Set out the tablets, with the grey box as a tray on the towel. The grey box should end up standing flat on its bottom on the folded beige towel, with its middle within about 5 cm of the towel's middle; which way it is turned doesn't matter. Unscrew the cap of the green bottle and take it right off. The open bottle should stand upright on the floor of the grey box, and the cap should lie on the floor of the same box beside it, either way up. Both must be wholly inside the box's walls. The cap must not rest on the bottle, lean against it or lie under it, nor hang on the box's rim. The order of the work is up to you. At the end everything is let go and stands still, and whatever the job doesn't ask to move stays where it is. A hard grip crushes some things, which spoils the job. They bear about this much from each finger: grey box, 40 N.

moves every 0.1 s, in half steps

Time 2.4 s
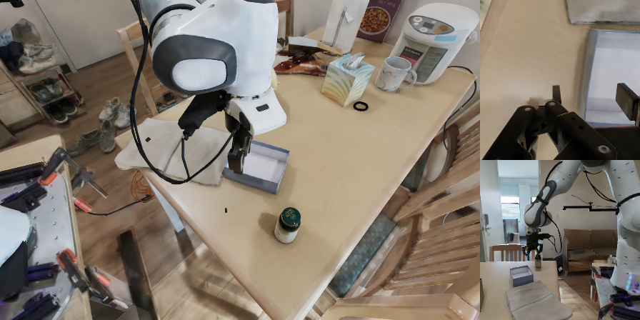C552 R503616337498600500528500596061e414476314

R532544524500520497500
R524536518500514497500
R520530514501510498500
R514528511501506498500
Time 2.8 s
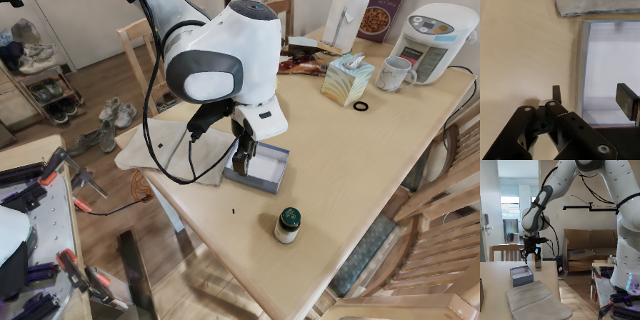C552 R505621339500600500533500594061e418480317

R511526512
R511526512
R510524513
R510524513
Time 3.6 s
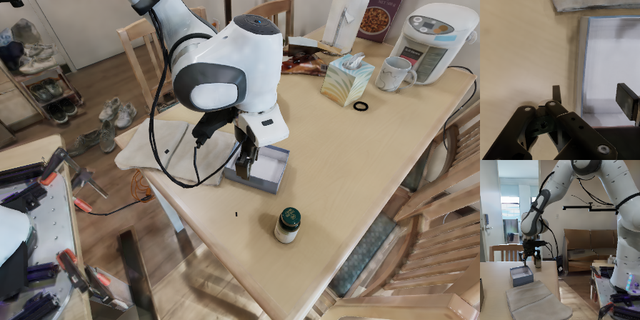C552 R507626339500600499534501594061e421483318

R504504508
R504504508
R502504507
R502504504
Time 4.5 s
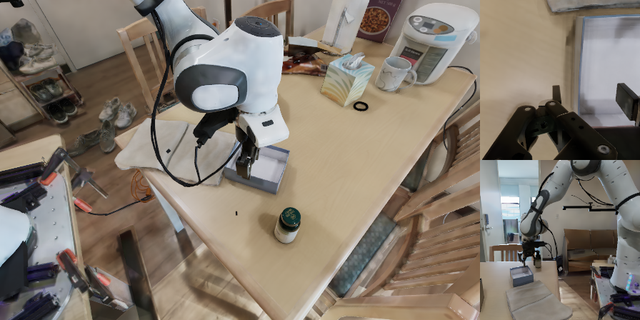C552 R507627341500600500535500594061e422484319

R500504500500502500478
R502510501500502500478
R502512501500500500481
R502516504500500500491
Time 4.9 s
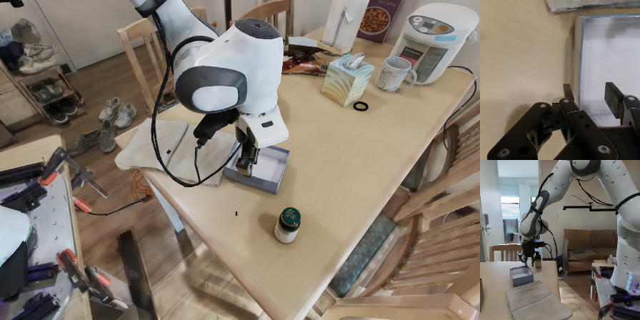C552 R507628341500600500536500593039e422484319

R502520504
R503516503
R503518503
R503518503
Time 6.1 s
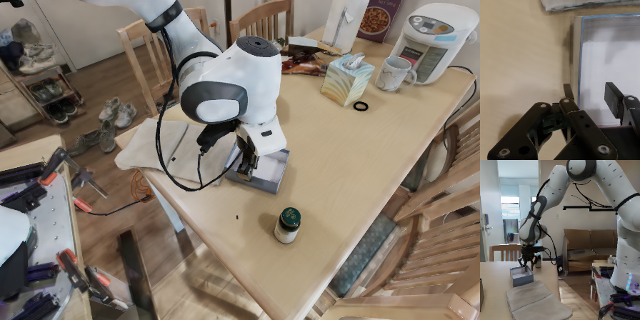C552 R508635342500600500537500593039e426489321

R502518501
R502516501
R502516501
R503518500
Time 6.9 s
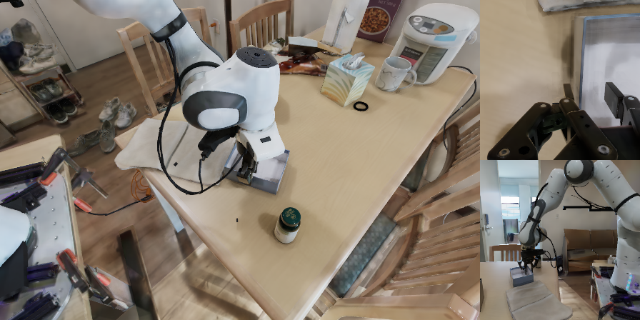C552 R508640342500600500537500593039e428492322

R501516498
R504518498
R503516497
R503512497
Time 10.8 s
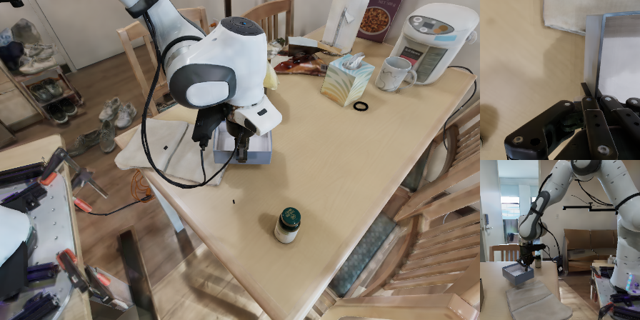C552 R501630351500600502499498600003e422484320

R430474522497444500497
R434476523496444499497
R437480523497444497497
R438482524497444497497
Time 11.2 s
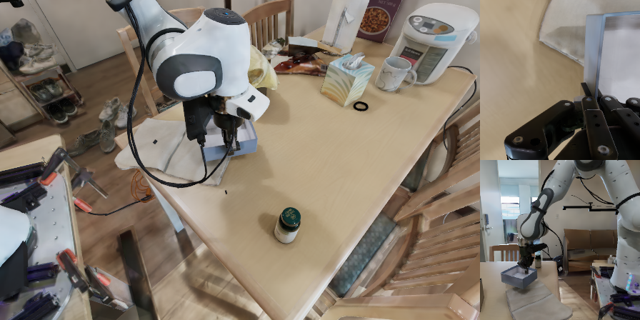C552 R492629356498600501472499596003e419481320

R438484524498444496497
R440484523498444496497
R440486523498444496497
R440486523498444496497
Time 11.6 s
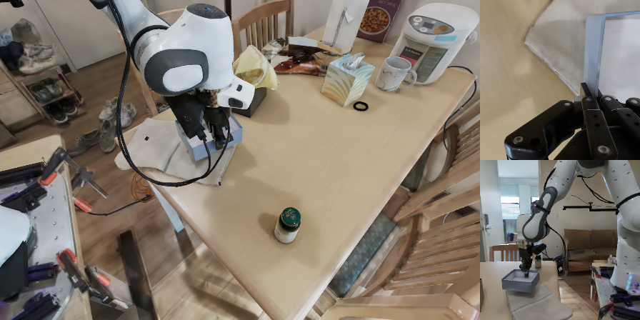C552 R485629362498600501446498584003e416480320

R442488522498444496497
R442490522498444496497
R444492524498444496497
R444494524498444496497
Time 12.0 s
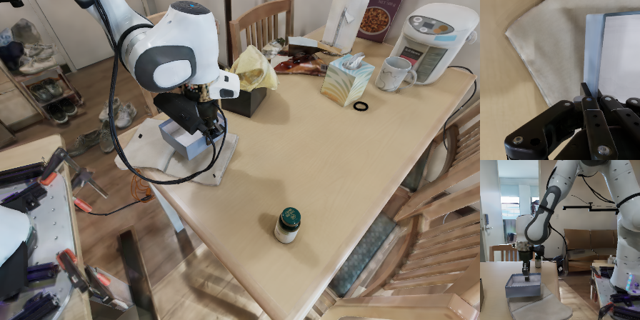C552 R477630367498600501425498566003e415479320

R445498522498444496497
R448502522498442496497
R452510520498446496497
R458516517498452496497
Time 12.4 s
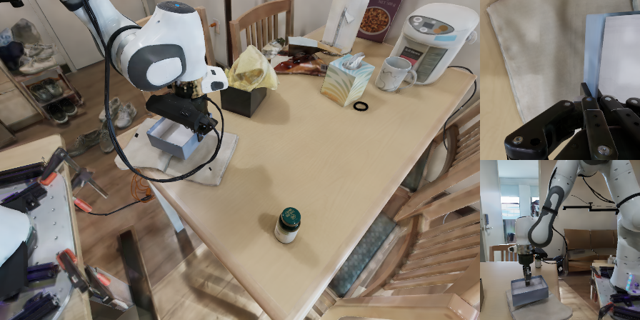C552 R470631372498600500410498543003e414479321

R468516510500464497497
R479522506500478497497
R489526501500488497497
R493526499498492496497
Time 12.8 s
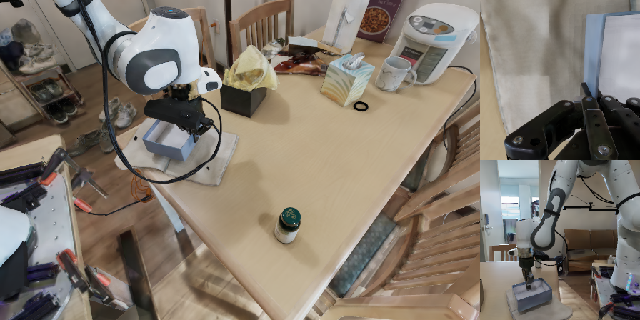C552 R466634373498600501405498532003e415480322

R496524499498494496497
R497522500
R500520500
R503520500
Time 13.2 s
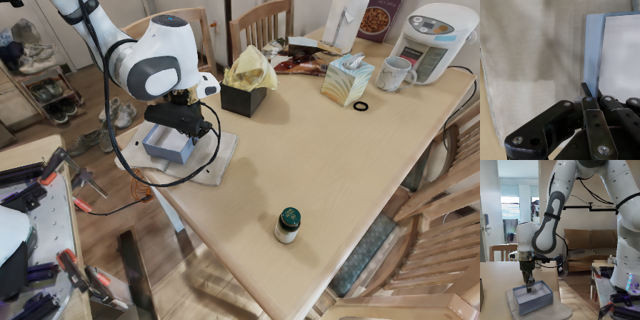C552 R465638373498600501405498531003e417482324

R504516498
R506510499
R508506499
R508502499
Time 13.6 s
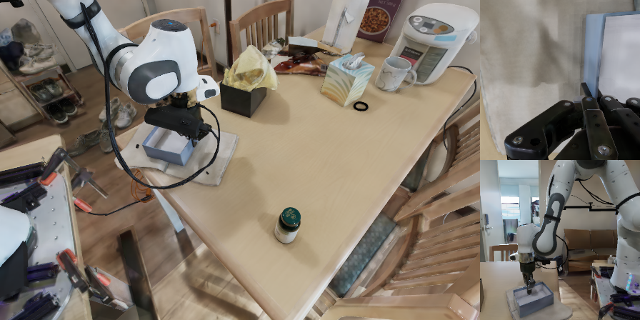C552 R465639373498600501405498530003e418483324

R508500499
R506500499
hold
hold
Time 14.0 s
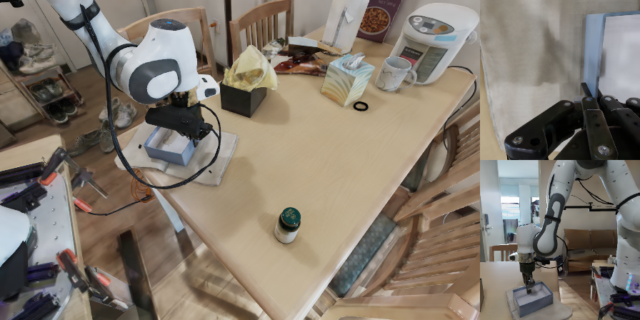C552 R466639373500600500405500530003e417483325

hold
hold
hold
hold
hold
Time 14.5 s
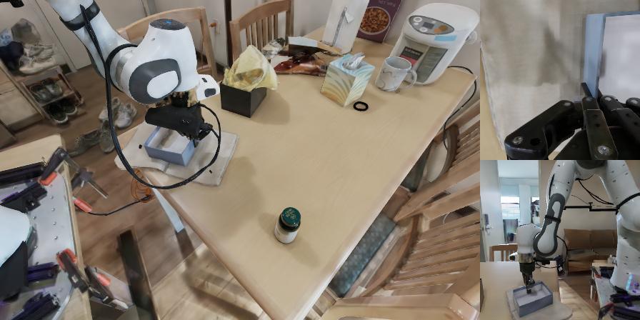C552 R466639373500600500405500530003e417483325

R500500500500500500533
R500500500500500500533
R500500500500500500531
R500500500500500500521
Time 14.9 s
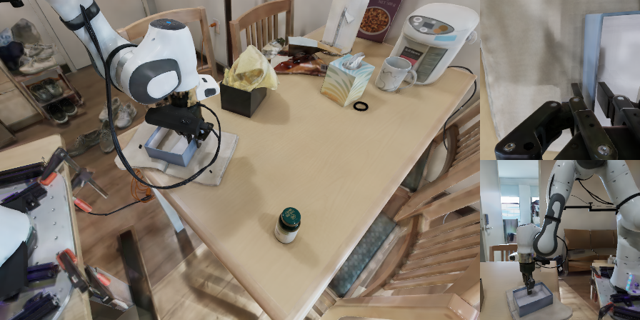C552 R466639373500600500405500530028e417483325

R500500500500500500513
hold
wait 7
R500474500
R501448498
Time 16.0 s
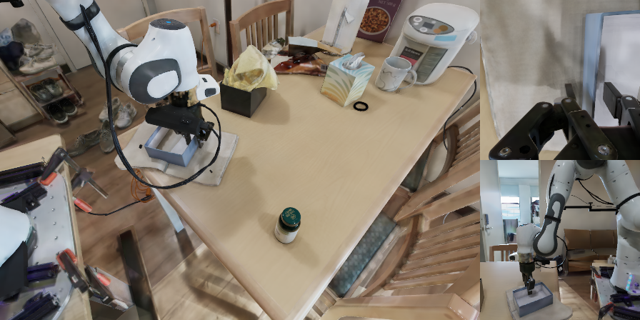C552 R466639373500600500405500530036e417482325

R518414478500502500500
R531388456500506503500
R542400434499506504526
R546424419499504504526
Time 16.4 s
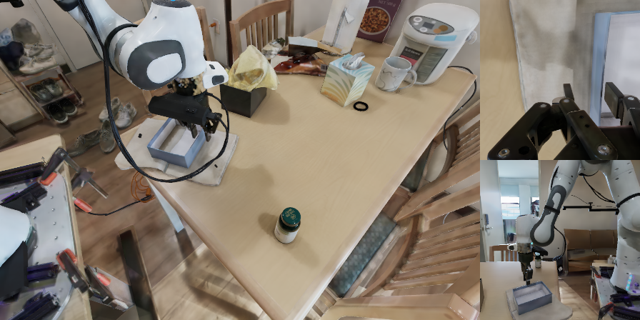C552 R474627369503600500406502533044e413478319

R543452416501502506522
R519476440499500507513
R519484443501500508500
R526484444501502508500
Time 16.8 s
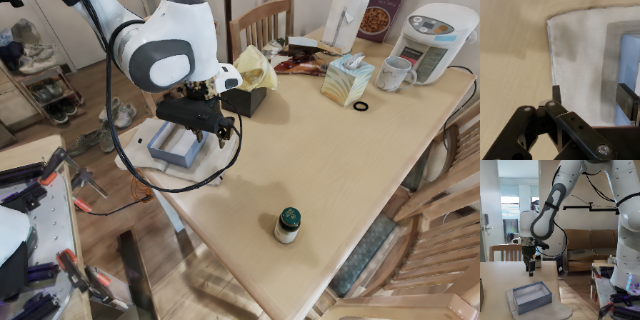C552 R481624359503600500407503535062e413476314

R540482437502502507500
R531482450501500506500
R536482447501500506500
R539484447499500507500
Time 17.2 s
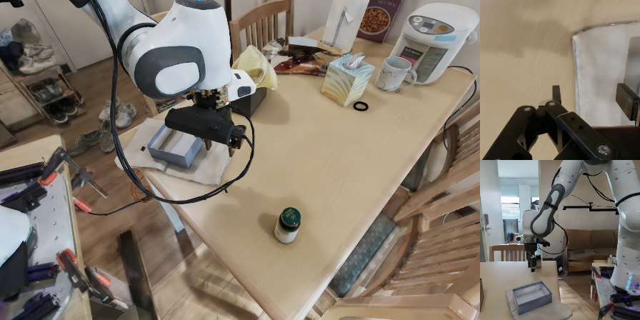C552 R489622351503600500407503537062e415476311

R548484439501502508500
R537488453502500507500
R541492451502500507500
R542494449502502507500
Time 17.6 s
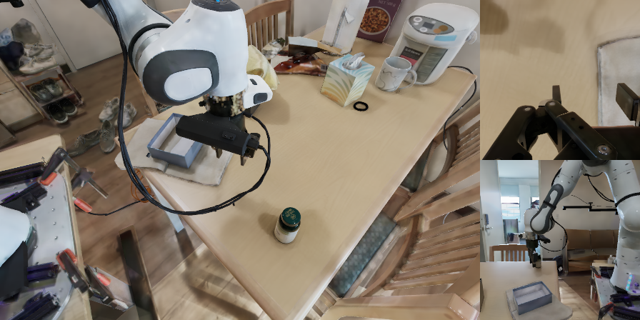C552 R496620342503600499408503539062e416476308

R550494443502502507500
R539496457502500507500
R541496454504500508500
R544496453504500508500
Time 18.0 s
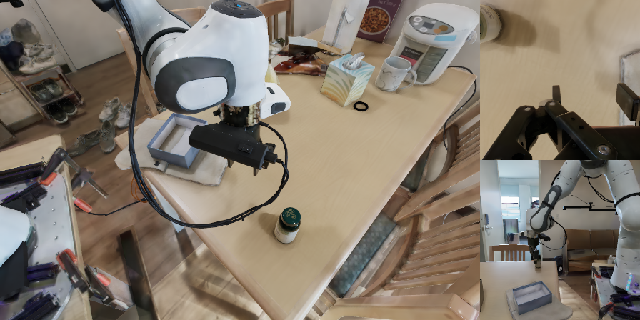C552 R504619334503600499409503541062e419477306

R553496445504502508500
R540498458504500508500
R543498455504500508500
R545498455505500507500
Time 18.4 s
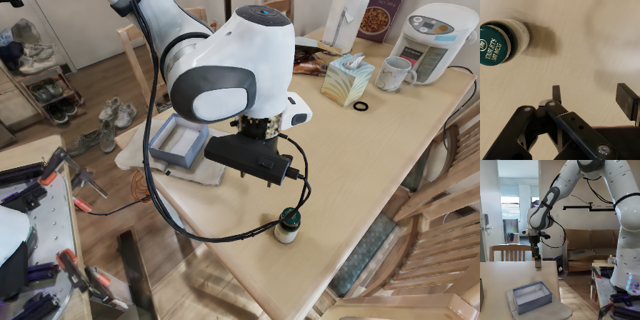C552 R511618325503600498409503542062e422479303

R555494447505502507500
R540496461505500507500
R543496458505500507500
R540498461505500507500
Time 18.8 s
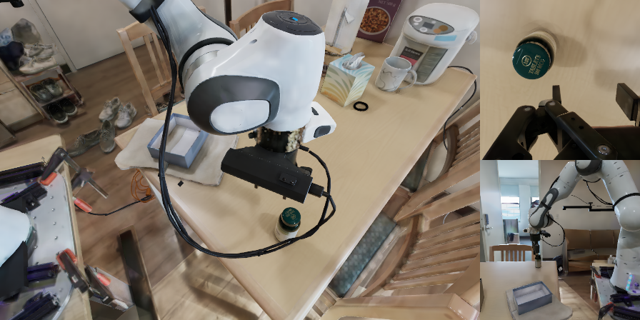C552 R519617317503600498410504544062e425481301

R542498462505500507500
R538498464506500508500
R529500475506500508500
R522502482506498508500
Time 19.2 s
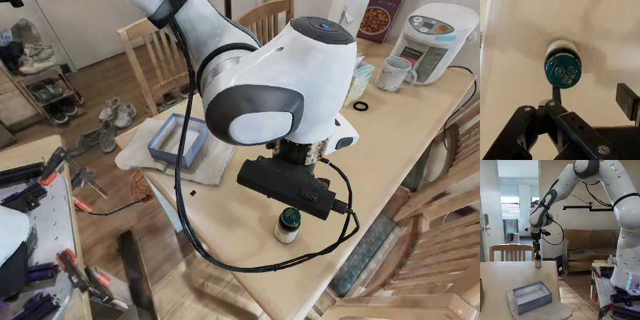C552 R525616310503600498411504546062e427484299

R517502488505498507500
R513502490505498507500
R512500492506498508500
R509500492506496508500
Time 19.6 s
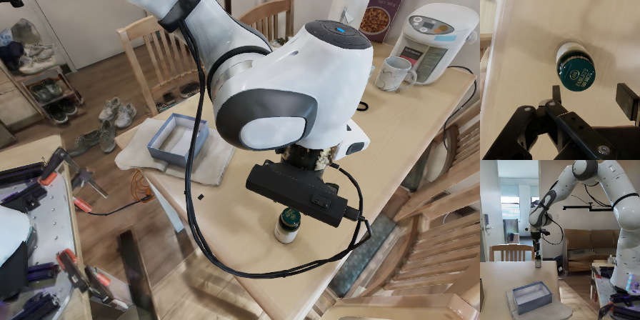C552 R528616308502600497411503546062e429485298

R509500492508496506500
R509500492506496505500
R505502494506498505500
R501502498508498506500
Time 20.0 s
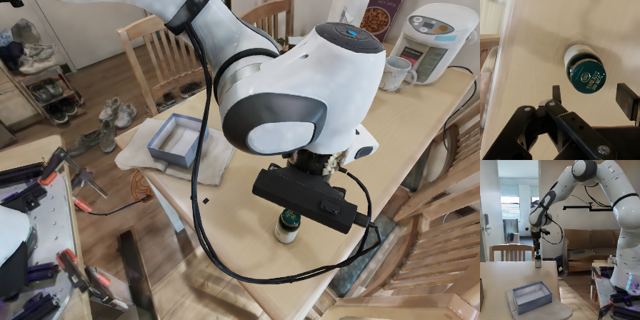C552 R530616306503600497411504546062e430486297

R497502503506498508500
R495502506506496508500
R494500508508496506500
R494502508506496505500
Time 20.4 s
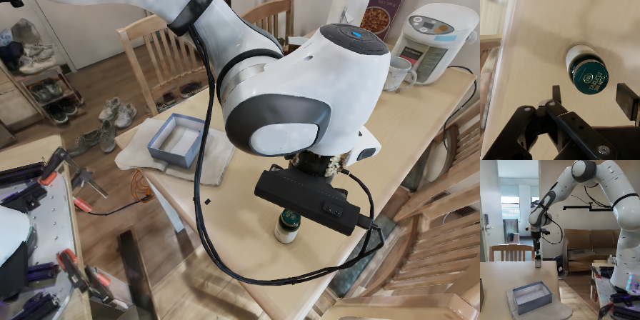C552 R531616306502600498411503546062e430487297

R492502506506498505500
R493500505506498505500
R496500505
hold
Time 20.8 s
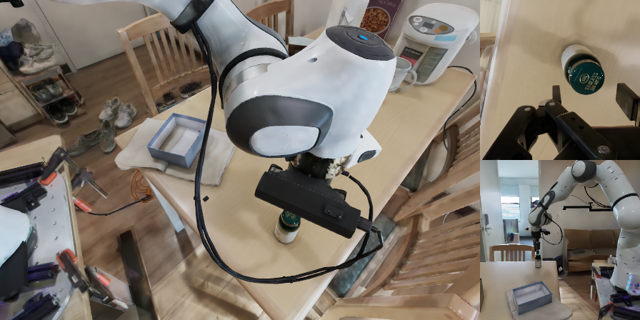C552 R530616306500600500411500545062e430487297

hold
hold
hold
hold
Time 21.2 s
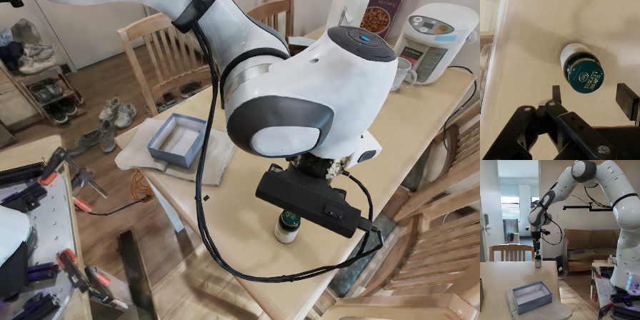C552 R530616306500600501411499545062e431487297

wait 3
R497504495
R494508492
R494508492
R491512492
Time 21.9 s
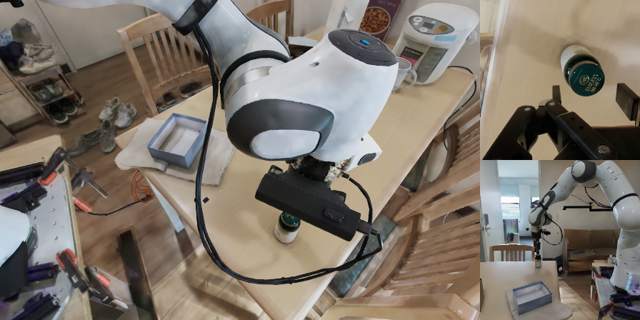C552 R530617306499600501411499545062e431487296

R491514492
R491512495
R493516496
R493518496
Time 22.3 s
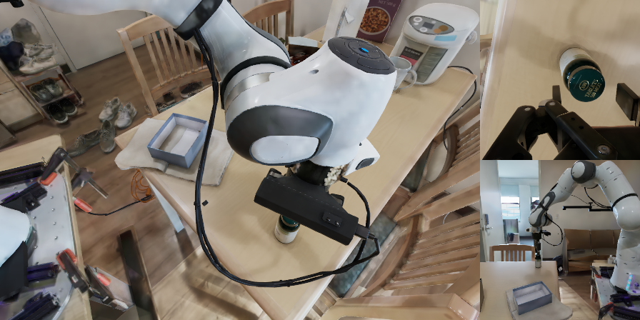C552 R529619305498600501411498545062e431488296

R494516498
R497518497
R498518499
R500516497
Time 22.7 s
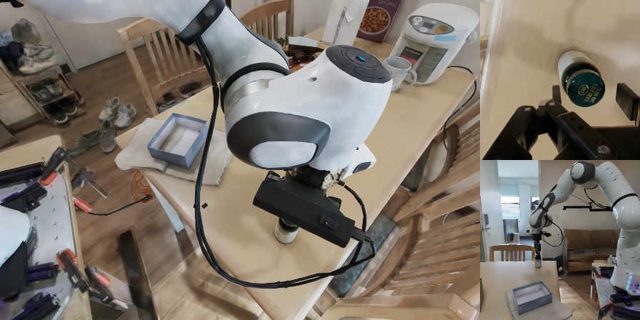C552 R528621305497600501411497545062e432489296

R500512497
R500508497
R501504498
hold
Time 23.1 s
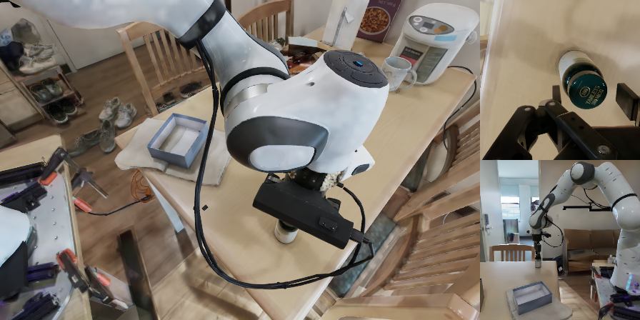C552 R528622305498600501411498545062e432489296

hold
R497500497
R497498497
R497496497
